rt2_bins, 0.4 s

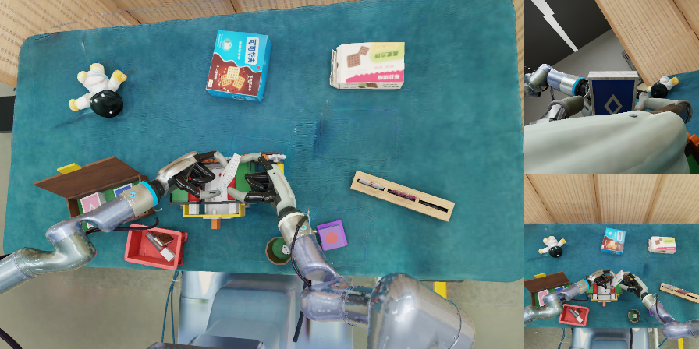R 411 -59 180, 28 92 26, 82 -9 -56, 73, tips -9 87 130, -19 152 140, -25 92 89, -46 87 89, -60 89 72. L 405 -14 164, -12 -99 8, 86 -14 -49, 56, tips 29 89 122, 48 144 135, 43 85 81, 56 87 66, 71 88 55. Camera 342 -253 906, 10 19 -98, 1 -98 -19

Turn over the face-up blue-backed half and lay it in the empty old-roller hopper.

0 130 135 130 128 128 128 84 128 128 128 128 128 128 128 128 128 128 128 128 128 128 128 128 128 128 128 128 128 154 128 128 128 128 128 128 128 128 128 128 128 128 128 128 128
